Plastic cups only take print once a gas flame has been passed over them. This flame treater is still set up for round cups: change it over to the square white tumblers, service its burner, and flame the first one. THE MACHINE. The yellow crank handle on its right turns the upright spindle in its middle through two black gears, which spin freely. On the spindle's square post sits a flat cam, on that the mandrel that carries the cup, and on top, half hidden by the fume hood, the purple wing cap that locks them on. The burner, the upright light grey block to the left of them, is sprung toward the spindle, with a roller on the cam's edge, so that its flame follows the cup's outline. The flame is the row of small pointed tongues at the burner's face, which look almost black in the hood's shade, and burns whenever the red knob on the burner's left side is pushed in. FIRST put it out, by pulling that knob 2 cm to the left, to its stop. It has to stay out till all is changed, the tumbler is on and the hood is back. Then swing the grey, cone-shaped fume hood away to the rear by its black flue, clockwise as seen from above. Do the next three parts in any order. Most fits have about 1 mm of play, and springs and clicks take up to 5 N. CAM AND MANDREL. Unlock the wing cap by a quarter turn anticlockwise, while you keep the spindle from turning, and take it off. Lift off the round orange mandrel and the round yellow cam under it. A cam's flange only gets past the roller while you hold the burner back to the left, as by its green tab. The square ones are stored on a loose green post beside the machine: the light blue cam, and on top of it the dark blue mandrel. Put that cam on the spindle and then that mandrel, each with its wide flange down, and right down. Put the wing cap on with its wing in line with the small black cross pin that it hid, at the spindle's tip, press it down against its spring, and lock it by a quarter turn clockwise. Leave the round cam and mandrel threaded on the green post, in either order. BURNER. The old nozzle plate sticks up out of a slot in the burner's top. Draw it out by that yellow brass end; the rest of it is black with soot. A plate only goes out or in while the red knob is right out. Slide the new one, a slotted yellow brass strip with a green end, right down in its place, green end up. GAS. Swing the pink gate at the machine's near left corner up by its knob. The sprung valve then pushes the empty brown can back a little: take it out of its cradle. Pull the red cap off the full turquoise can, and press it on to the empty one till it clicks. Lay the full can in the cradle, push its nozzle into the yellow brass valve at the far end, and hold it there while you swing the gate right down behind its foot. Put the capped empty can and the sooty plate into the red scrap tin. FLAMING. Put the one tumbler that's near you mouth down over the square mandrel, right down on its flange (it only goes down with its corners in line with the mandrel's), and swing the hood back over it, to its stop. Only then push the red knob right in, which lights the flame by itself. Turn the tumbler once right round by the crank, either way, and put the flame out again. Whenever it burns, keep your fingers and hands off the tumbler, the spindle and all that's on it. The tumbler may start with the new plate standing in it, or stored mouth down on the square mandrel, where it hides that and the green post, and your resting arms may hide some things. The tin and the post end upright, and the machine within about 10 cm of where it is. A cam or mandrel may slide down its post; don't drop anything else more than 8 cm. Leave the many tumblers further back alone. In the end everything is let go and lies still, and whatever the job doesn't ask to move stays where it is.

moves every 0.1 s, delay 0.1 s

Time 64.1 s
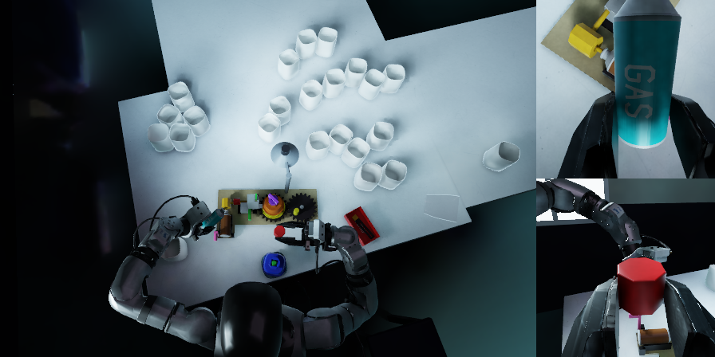C571 R506717285401492508508500600028e566739241 L455761300551582526557490419034e421700250

L445534518489489525490e514514526
L440536518488488526490e518520528
L449530517491490522490
L459522518495491518490
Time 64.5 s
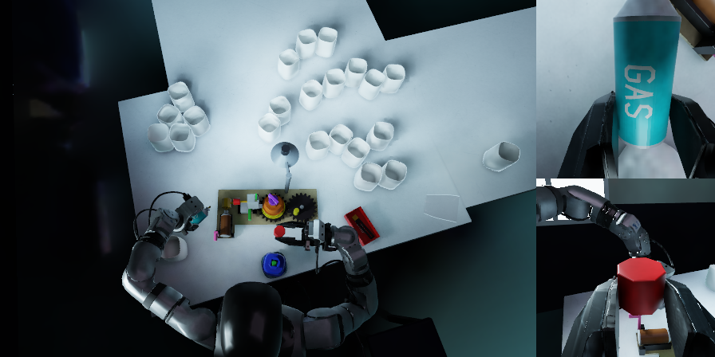C571 R506717285401492508508500600028e566739241 L437777305520597512567495426034e427706260

L474518511498494511490
L481518505499495506490
L488514503501497503490
L493511504
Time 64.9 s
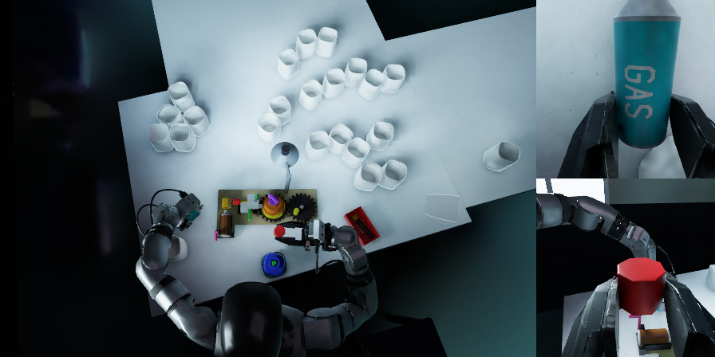C571 R506717285401492508508500600028e566739241 L431785306512599509571498430034e431711265

L495504505
L496500505
L495497504
L496498503
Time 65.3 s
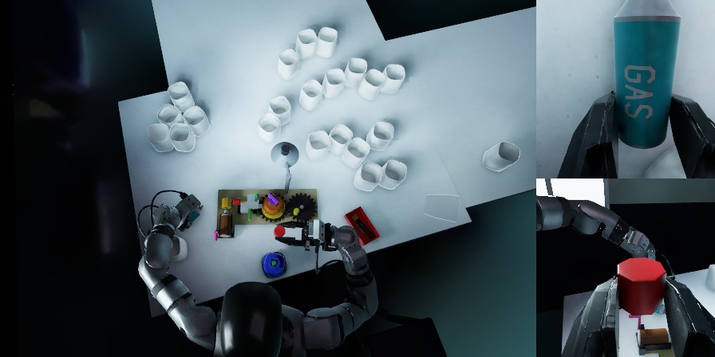C571 R506717285401492508508500600028e566739241 L431786306511599510571499430034e431713266

L496498503
L496498503
L497498502
L498499501
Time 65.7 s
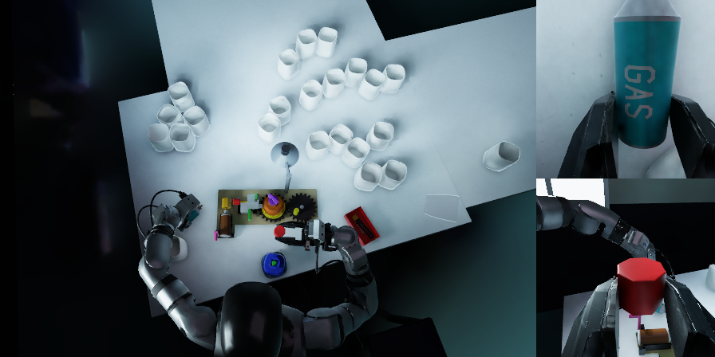C571 R506717285401492508508500600028e566739241 L430786307511599511572500430034e431713266

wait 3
L499499501500500500520
L500499500500500500520
L500500500500500500516
hold
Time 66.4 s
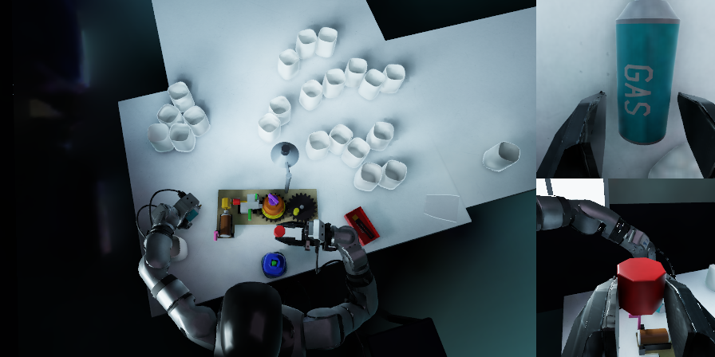C571 R506717285401492508508500600028e566739241 L430785308510599512572501431052e431713266

hold
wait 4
L500492498
L499483498
L502477498
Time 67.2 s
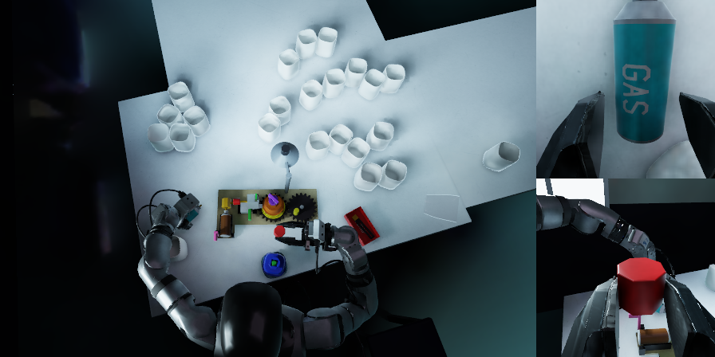C571 R506717285401492508508500600028e566739241 L430784307510599512572501430052e431712265

L503477497500500499500
L511478496501499498500
L518479497502498498500
L531483499505496495500
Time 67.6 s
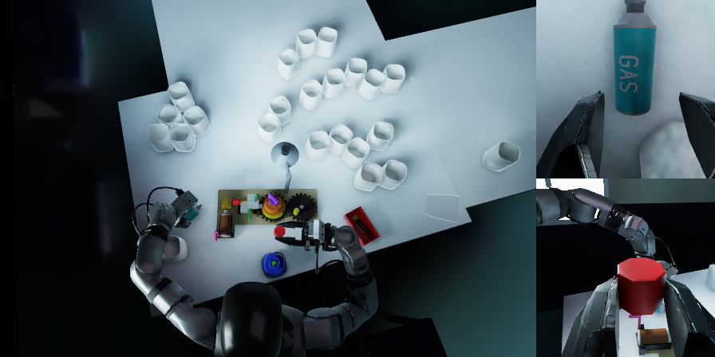C571 R506717285401492508508500600028e566739241 L432776307512598513573501431052e429706263

L541486501507495493500
L545491501508494491500
L546493503509494490500
L542496503509493491500
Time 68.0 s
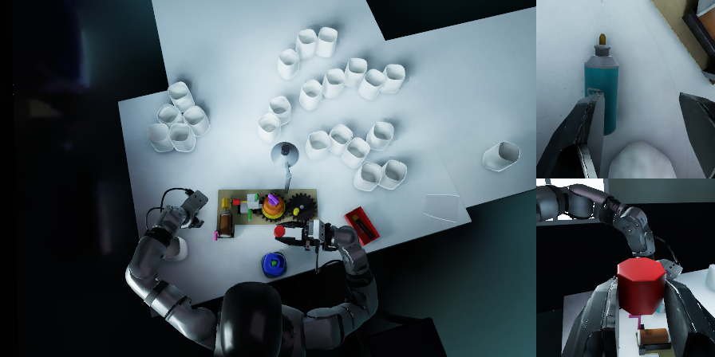C571 R506717285401492508508500600028e566739241 L444772307517596522577501436052e427704261

L540497503508494491500e497512498
L537497504508494491500e497514499
L538493507510495491500
L536492507510495492500
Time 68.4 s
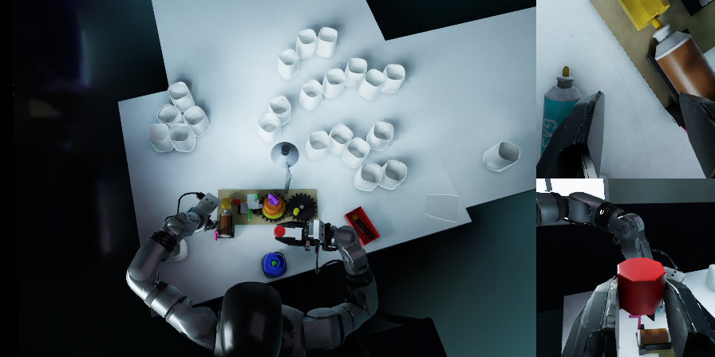C571 R506717285401492508508500600028e566739241 L457773308523592533583500444052e426708261

L535494506509496492500
L523495504506498494500
L513494503504499496500
L505495503502500498500
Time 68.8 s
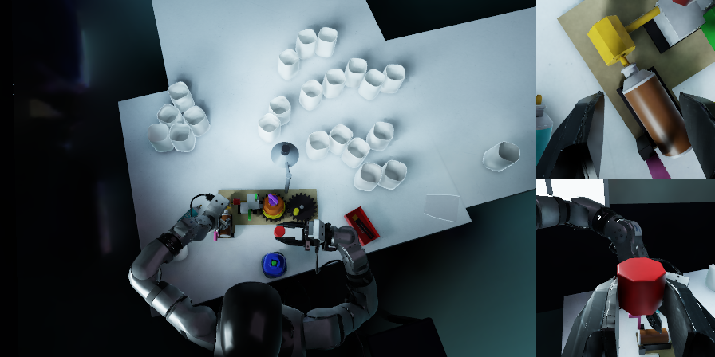C571 R506717285401492508508500600028e566739241 L464773309526588540585499447052e427710261

L504496502
L503496502
L503496502
L503497501
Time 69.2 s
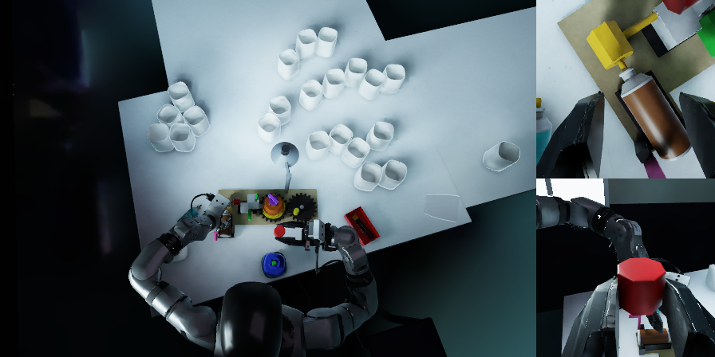C571 R506717285401492508508500600028e566739241 L465772309527587541585499447052e427710261

L502498501
hold
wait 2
L500506500498493501500
L501512499496485502500
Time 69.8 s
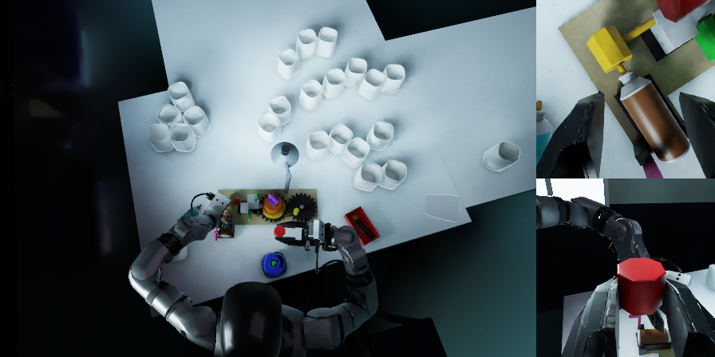C571 R506717285401492508508500600028e566739241 L465772309527587541585499447052e427710261

L500511500497486501500
L499509501496484501500
L498510502496481501500e504537497
L500508502495479501500
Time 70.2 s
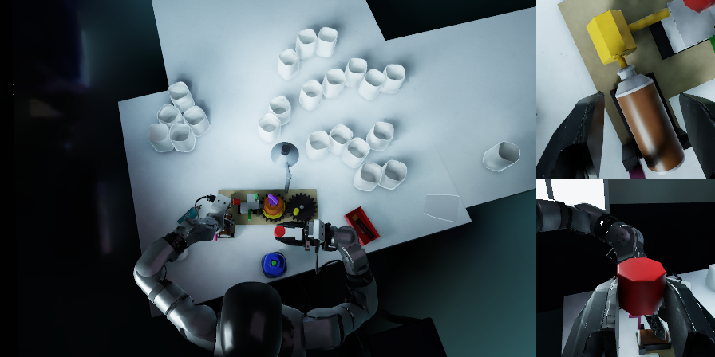C571 R506717285401492508508500600028e566739241 L466779308517591539594498465052e429718262

L498499508498479500500
L494496509499482502500
L493497507499484503500
L494500505499486504500
